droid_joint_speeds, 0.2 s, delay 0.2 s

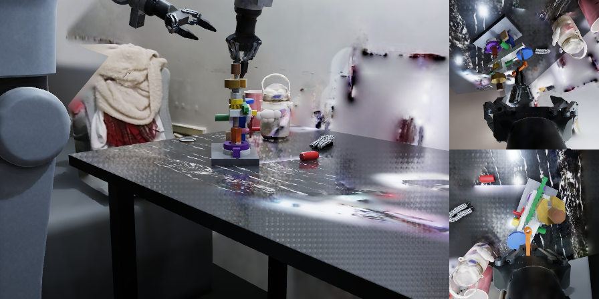R joints 47 86 -113 67 -86 33 40, 586 3 200, 4 24 -97, -96 28 3, 11. L joints -30 -21 82 -104 115 -4 -24, 550 95 316, 44 -77 -47, 90 37 23, 97. Camera -278 -1018 304, 61 76 -22, 78 -62 0

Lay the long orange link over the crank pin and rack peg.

[-0.03, -0.01, 0.02, 0.00, -0.02, 0.00, -0.03, 0.95, 0.00, 0.00, 0.00, 0.00, 0.00, 0.00, 0.00, 0.04]
